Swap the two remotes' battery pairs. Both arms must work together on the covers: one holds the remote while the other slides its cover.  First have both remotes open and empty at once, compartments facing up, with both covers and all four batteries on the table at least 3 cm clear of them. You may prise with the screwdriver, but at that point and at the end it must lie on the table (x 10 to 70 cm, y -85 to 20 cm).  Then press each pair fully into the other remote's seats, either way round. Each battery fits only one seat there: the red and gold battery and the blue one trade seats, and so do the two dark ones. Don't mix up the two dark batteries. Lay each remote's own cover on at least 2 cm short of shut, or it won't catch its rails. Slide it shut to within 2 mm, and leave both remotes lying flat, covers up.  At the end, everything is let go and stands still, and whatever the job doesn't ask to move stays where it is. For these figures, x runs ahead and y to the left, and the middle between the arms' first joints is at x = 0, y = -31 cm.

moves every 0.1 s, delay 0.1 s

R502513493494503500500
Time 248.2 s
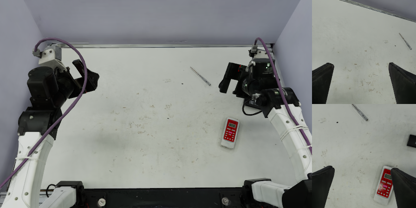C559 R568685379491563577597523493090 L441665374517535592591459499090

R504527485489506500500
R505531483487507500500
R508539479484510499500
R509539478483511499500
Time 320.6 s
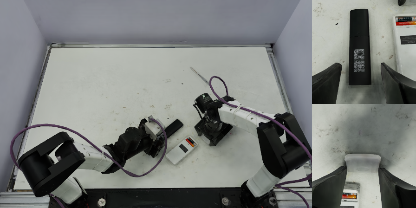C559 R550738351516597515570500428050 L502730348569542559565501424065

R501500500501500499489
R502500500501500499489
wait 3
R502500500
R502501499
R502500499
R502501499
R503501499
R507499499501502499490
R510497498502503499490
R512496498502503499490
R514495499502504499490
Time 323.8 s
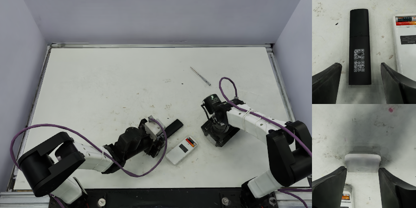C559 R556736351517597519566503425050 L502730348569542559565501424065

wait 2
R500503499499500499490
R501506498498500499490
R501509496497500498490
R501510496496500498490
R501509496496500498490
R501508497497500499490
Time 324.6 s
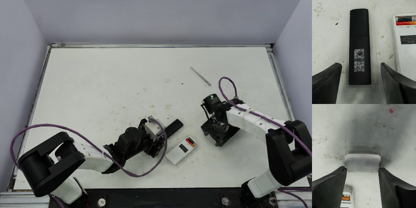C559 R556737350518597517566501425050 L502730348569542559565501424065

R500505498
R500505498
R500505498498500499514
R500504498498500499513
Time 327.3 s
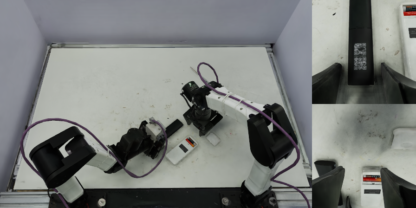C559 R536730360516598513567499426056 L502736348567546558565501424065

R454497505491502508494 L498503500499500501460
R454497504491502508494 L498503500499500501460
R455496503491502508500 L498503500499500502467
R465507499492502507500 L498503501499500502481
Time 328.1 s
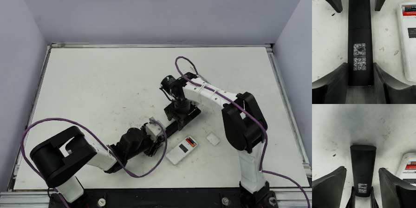C559 R519733366511599506566498425051 L502736348568545558564501424040

R490501494497501505500 L488521491493500508490
R490501494497501505500 L484527488491500510490
R491501494497500505500 L484529487491500511490
R492501495497500504500 L481532485490500512490
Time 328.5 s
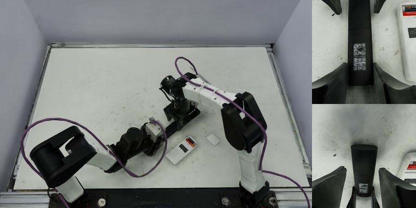C559 R518734365509599505565498424051 L502736348568546557564500423040

R495501496497500503500 L479535483489499514490
R498502497 L477538481488499515490
R500502498 L475540480488499516490
R501502499 L473542478487499516490
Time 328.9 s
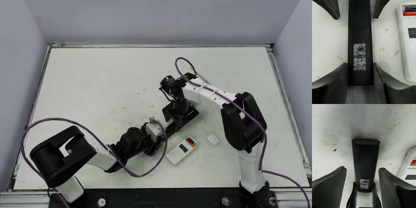C559 R516733364505600503565499424051 L502736349568546557564501423040

R502502500 L472545477486499517490
R502502500 L470547476485499518490
R502502500 L468549474485499519490
R502501500 L468549474485499519490
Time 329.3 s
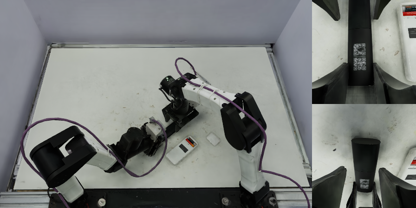C559 R516734364506600503565498424051 L502736349568546557564501423040

L468549474485499519490
L468549474485499519490
L468549474485499519490
L468549474485499519490
L468549474485499519490
L468549474485499519490
L468549474485499519490
L468549474485499519490
R501502500500500499500 L468549474485499519490
R502505500499500498500 L468549474485499519490
R502506500 L468549474485499519490
R502508500 L468549474485499519490
R502509500499500498500 L468549474485499519490
R502506500 L468549474485499519490
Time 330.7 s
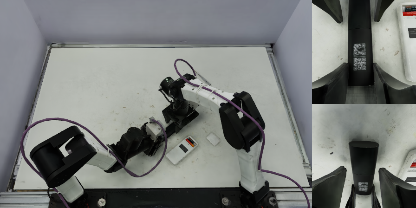C559 R517736364507600501565496424051 L502736349568546557564501423040

R502505501 L468549474485499519490
R501503501 L468549474485499519490
R501501502 L468549474485499519490
R501501501 L468549474485499519490
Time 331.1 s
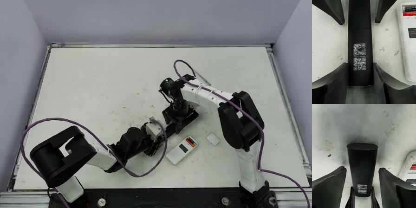C559 R517737364507600501565496424051 L502736349568546557564501423040

R501501501 L468549474485499519490
R501501501 L468549474485499519490
L468549474485499519490
L468549474485499519490
L468549474485499519490
L468549474485499519490
L468549474485499519490
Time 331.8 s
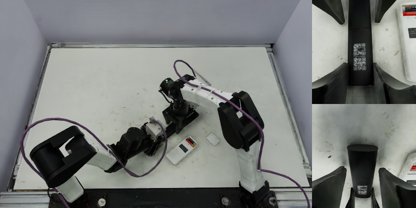C559 R517737364508600501565495424051 L502736349568546557564501423040

R500500500500500500477 L468549474485499519490
R500500500500500500477 L468549474485499519490
R500500500500500500484 L468549474485499519490
R499500500500500500490 L468549474485499519490
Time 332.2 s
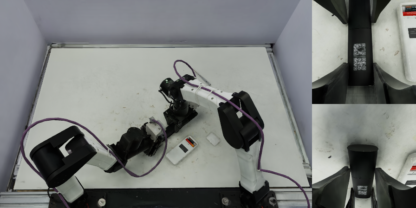C559 R517737364508600501565496424039 L502736349568546557564501423040

R500500500500500500490 L468549474485499519490
R500500500500500500490 L468549474485499519490
L468549474485499519490
L468549474485499519490
L468549474485499519490
L468549474485499519490
L468549474485499519490
L468549474485499519490
L468549474485499519490
L468549474485499519490
R504500504 L468549474485499519490
R509500508 L468549474485499519490
R512500511 L468549474485499519490
R515500513 L468549474485499519490
R517500515 L468549474485499519490
R517500514 L468549474485499519490
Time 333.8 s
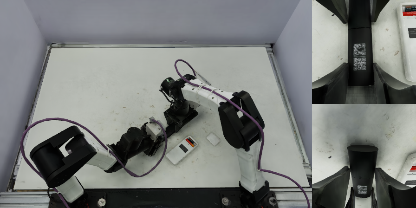C559 R517737364506600499565496424039 L502736349568546557564501423040

R519500516 L468549474485499519490
R520500517502500497490 L468549474485499519490
R520501517502500496490 L468549474485499519490
R515500513501498498490 L468549474485499519490
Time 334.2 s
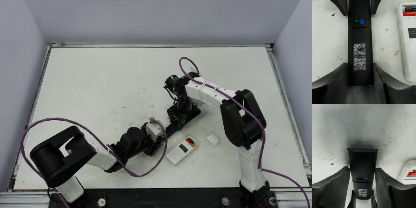C559 R521737367506600500564496424038 L502736349568546557564501423040

R512500511501498498490 L468549474485499519490
R511500510 L468549474485499519490
R508500508 L468549474485499519490
R506500506 L468549474485499519490
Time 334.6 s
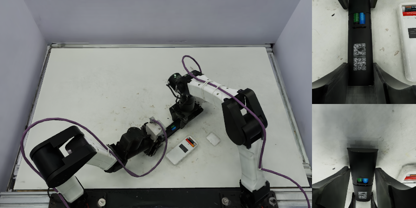C559 R523737369506600500564496424038 L502736349568546557564501423040

R505500505 L468549474485499519490
R505500505 L468549474485499519490
R504500504 L468549474485499519490
R503500503 L468549474485499519490
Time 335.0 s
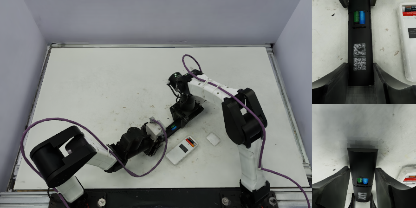C559 R524737369507600500565495424038 L502736349568546557564501423040

R502500502 L468549474485499519490
R501500502 L468549474485499519490
R501500502 L468549474485499519490
L468549474485499519490
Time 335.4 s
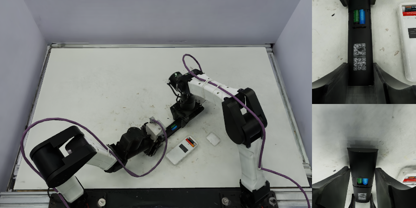C559 R524737370507600500566495425038 L502736349568546557564501423040

L468549474485499519490
L468549474485499519490
R507493508 L468549474485499519490
R514486516501500500490 L468549474485499519490
R518486524503500502490 L468549474485499519490
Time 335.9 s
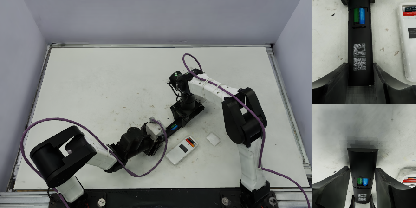C559 R526737372510600501565494424038 L502736349568546557564501423040

R514488525504499504490 L468549474485499519490
R507491521503497505490 L468549474485499519490
R500493518503496506490 L468549474485499519490
R495493514502496507490 L468549474485499519490
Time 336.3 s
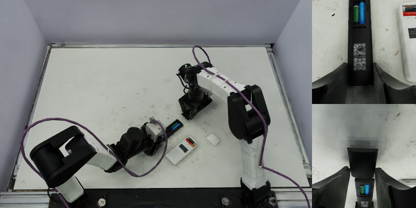C559 R533735379511599504564496423038 L502736349568546557564501423040

R495495510502497507490 L468549474485499519490
R493496508502498507490 L468549474485499519490
R492497508502498507490 L468549474485499519490
R491498507502498507490 L468549474485499519490
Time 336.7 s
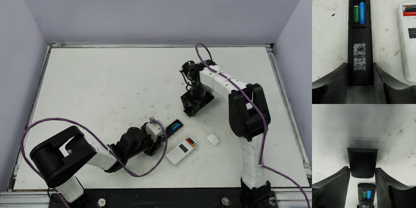C559 R536736383510599506565498424038 L502736349568546557564501423040

R491499507502498507490 L468549474485499519490
R490498507502498507490 L468549474485499519490
R490498506502498507490 L468549474485499519490
R489497503501498506490 L468549474485499519490
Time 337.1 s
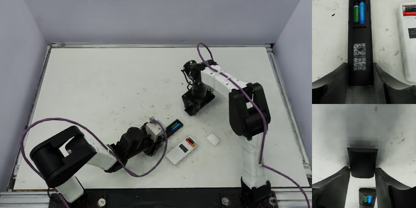C559 R537738385509599506566499425038 L502736349568546557564501423040

R488495501501499506490 L468549474485499519490
R487494500500499506490 L468549474485499519490
R487493500501499506490 L468549474485499519490
R487493500501499506490 L468549474485499519490
R488493500501499506490 L468549474485499519490
R488493500500499506490 L468549474485499519490
